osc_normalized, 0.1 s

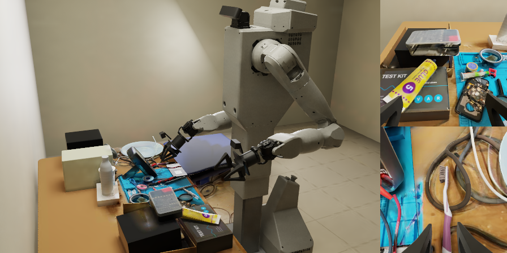R 465 -80 37, 74 3 -67, -9 -99 -14, 27. L 386 463 198, 95 -1 -33, 0 -100 1, 89. Camera 966 1697 884, -32 -88 -34, -94 34 0

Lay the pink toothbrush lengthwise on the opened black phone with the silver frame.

[0.002, 0.000, -0.019, -0.001, 0.000, 0.004, 0.41, 0.000, 0.000, 0.000, 0.000, 0.000, 0.000, -0.99]
